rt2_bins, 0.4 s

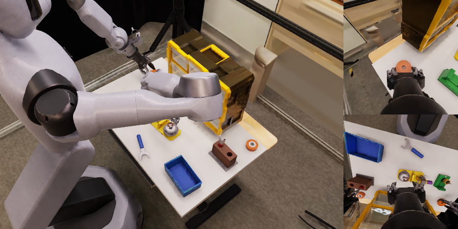R 415 -92 102, 26 7 -96, -27 96 -1, 75. L 582 271 16, 44 -37 -82, -64 -77 0, 72. Camera -55 -728 1128, 38 50 -78, 79 -61 0

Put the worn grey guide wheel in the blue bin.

0 129 129 119 128 128 128 40 128 128 128 128 128 128 166
